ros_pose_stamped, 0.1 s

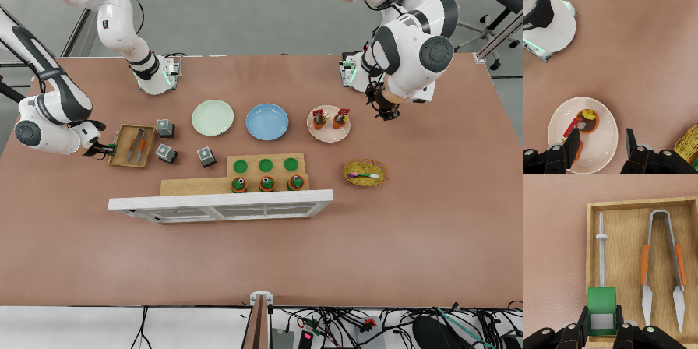R 405 -646 70, -30 -4 -95, 8 99 -7, 30. L 328 420 242, -29 11 -95, 83 53 -19, 54. Camera 823 26 935, -33 -2 -94, 0 100 -2
right_pose: {position: {x: 0.4054, y: -0.6459, z: 0.0699}, orientation: {x: -0.046, y: -0.987, z: 0.028, w: 0.152}}
right_gripper: {position: 0.0302}
left_pose: {position: {x: 0.3276, y: 0.4197, z: 0.2420}, orientation: {x: -0.484, y: -0.860, z: 0.022, w: 0.158}}
left_gripper: {position: 0.0539}

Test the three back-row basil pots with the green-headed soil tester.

right_pose: {position: {x: 0.4120, y: -0.6320, z: 0.0518}, orientation: {x: -0.044, y: -0.986, z: -0.008, w: 0.162}}
right_gripper: {position: 0.0176}
left_pose: {position: {x: 0.3276, y: 0.4195, z: 0.2420}, orientation: {x: -0.484, y: -0.860, z: 0.023, w: 0.158}}
left_gripper: {position: 0.0541}
